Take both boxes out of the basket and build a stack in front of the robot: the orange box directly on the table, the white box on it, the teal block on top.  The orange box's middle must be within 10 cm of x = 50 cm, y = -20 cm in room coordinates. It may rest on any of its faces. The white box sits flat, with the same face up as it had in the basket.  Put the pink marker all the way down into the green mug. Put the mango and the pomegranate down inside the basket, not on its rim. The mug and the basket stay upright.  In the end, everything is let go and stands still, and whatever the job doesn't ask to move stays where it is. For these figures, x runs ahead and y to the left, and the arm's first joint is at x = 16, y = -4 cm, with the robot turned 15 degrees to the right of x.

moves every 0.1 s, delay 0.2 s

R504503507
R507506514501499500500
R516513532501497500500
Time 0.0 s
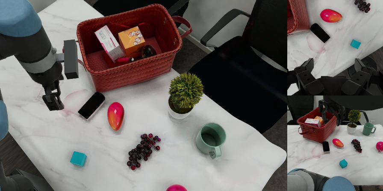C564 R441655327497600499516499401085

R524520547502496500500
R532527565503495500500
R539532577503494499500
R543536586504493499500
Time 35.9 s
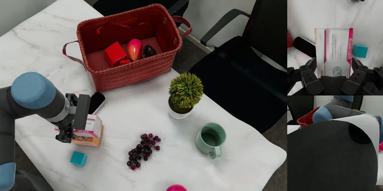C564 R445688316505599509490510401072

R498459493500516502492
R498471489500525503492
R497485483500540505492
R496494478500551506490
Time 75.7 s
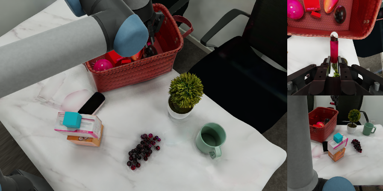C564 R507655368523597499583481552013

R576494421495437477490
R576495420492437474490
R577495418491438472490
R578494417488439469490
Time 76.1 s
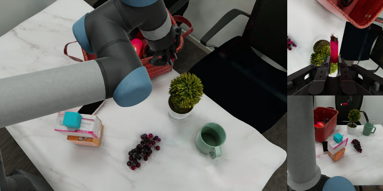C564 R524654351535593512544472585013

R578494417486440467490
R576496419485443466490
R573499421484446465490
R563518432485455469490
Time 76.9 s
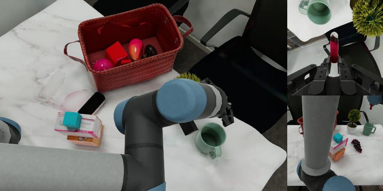C564 R557658318556574536452494588013

R506577490498495496490
R502562494499498498490
R501549496
R500533497
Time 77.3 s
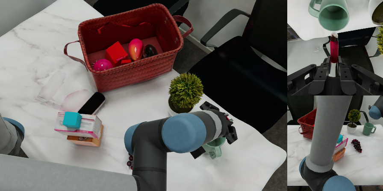C564 R561676314558572538445500584013

R500520497
R500511497
R500506497
R500504497
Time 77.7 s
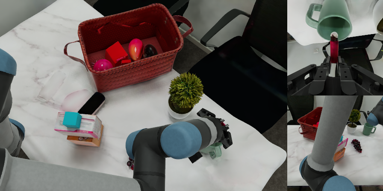C564 R561683314558572538445500584013

R500503497
R500502497
R500501498
hold
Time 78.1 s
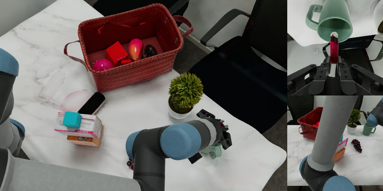C564 R561684314558572538445500584013

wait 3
R499508501
R499516502
R499533502
R499547502
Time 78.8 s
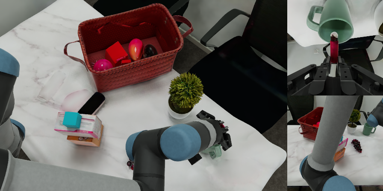C564 R561685313558572538445500584013

R499551502
R499551502
R499543502
R499536502
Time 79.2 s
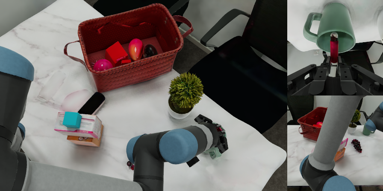C564 R561695313558572538445500584013

R499525502
R499516502
R499509502
R499504502
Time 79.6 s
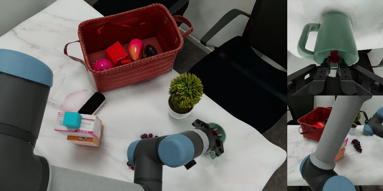C564 R560703313558572538445500584013

R499502502
R499500502
hold
hold
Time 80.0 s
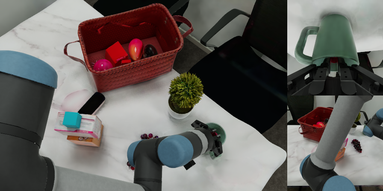C564 R560705313558572538445500584013

hold
hold
R501498500
R501498499
R501498499
R501498499
R501498499
R501498500
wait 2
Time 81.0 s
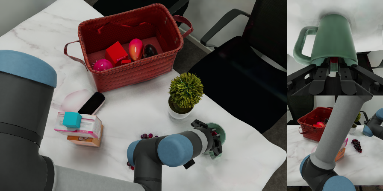C564 R560705314558572538445500584013

R500500500500500500514
R500500500500500500512
R500500500500500500512
R500500500500500500512
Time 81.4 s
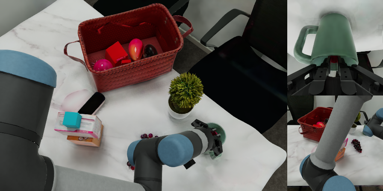C564 R560704314558572538445500584013

R500492500500500500509
R500484500
R499467499
R499452499499500501500
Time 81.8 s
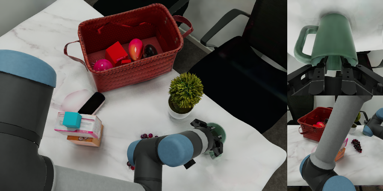C564 R560703314558572538445500584025

R492440494494500509500
R485432490489500517500
R479435487485500524540
R475439485482500527540
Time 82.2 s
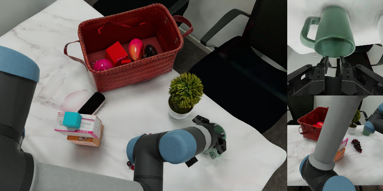C564 R560692313556575536446500584025

R476451487484499524540
R479462489486499520540
R485475493491499514540
R490485496494499509535
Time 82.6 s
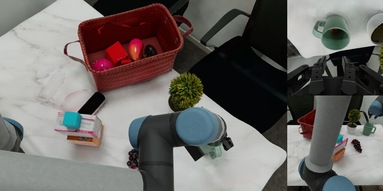C564 R555678309538589525446500584050

R494492499497500505521
R497496500499500502520
R498499501499500501514
hold
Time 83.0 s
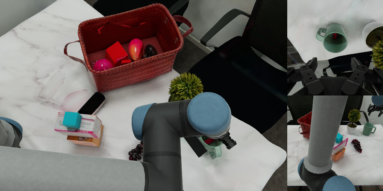C564 R553675308532593521445500584081

hold
hold
hold
hold
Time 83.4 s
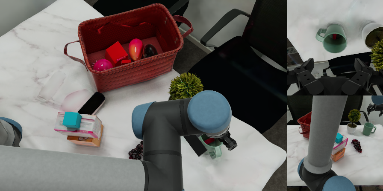C564 R552675308531593520445500584085

hold
hold
hold
hold
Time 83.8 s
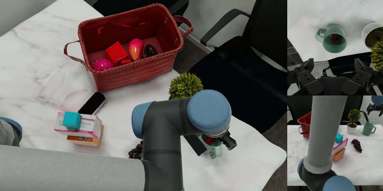C564 R552675308531593520445500584085

hold
hold
hold
hold
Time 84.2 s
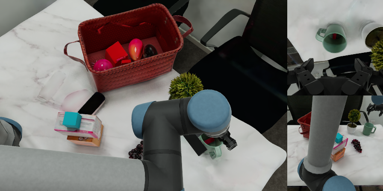C564 R552674308532593520445500584085

hold
hold
hold
hold
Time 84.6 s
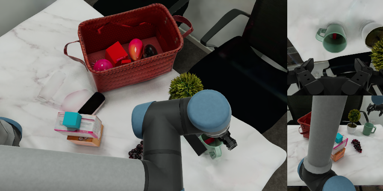C564 R552674309532593520445500584085

done
